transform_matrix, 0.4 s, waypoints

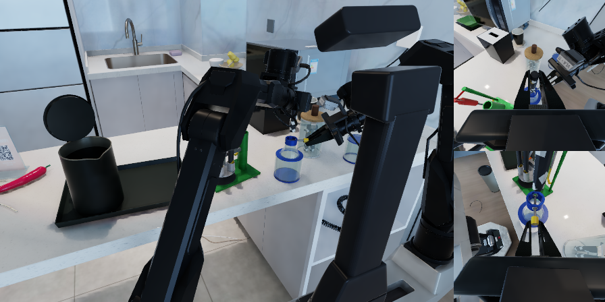R 343 -201 125, 36 77 -53, 91 -41 2, 12. L 367 -152 253, 54 -77 -34, -82 -58 1, 17. Camera -278 333 533, 80 -34 -49, -39 -92 0
right matrix: 0.203 0.911 0.358 0.343 0.490 -0.411 0.769 -0.201 0.848 0.019 -0.530 0.125; gripper: 0.012
left matrix: 0.206 -0.816 0.541 0.367 -0.275 -0.578 -0.768 -0.152 0.939 0.009 -0.344 0.253; gripper: 0.017

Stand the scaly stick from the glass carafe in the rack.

right matrix: 0.201 0.913 0.354 0.352 0.494 -0.407 0.768 -0.186 0.846 0.020 -0.533 0.125; gripper: 0.000
left matrix: 0.198 -0.816 0.544 0.367 -0.279 -0.579 -0.766 -0.152 0.940 0.000 -0.342 0.253; gripper: 0.000
